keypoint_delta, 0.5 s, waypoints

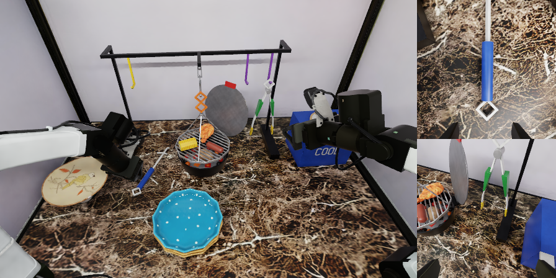R 248 405 521, -35 46 82, 92 0 39, 92. L -253 567 503, 11 92 38, 95 2 -32, 50. Camera 659, -1 65 76, 100 2 0

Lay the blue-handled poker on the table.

L506532526495505479504509476
